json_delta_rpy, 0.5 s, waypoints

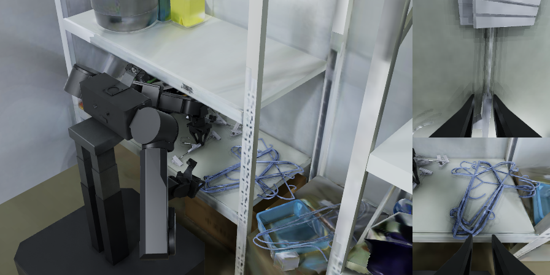R 194 -213 112, 91 2 -41, 2 -100 0, 23. L 461 62 15, -8 -17 -98, 7 -98 17, 23. Camera -833 -1286 1410, 57 57 -59, 71 -70 0

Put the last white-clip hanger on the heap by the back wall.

{"right": {"position": {"x": 0.0, "y": 0.1, "z": 0.1}, "rotation": {"roll": 0.0, "pitch": -0.1, "yaw": 0.1}, "grip": 0.24}, "left": {"position": {"x": -0.7, "y": -1.9, "z": -0.2}, "rotation": {"roll": -0.1, "pitch": 0.0, "yaw": -0.1}, "grip": 0.21}}
